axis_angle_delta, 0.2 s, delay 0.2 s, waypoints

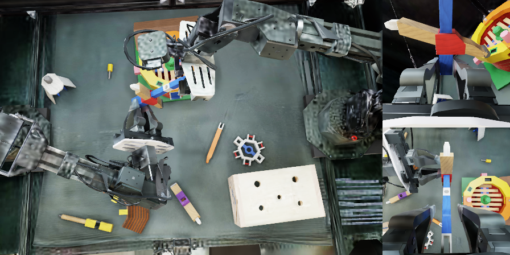R 47 -17 288, -9 39 -91, 99 9 -6, 35. L 29 80 216, 97 21 -16, 1 -62 -78, 17. Camera -191 -26 901, 23 -2 -97, -5 -100 0

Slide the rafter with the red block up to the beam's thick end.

right position: -0.1 0.1 -0.2; rotation: -0.61 0.07 0.79 0.5; gripper: 3.6
left position: 1.7 4.6 5.0; rotation: -0.65 0.03 -0.76 0.4; gripper: 0.0
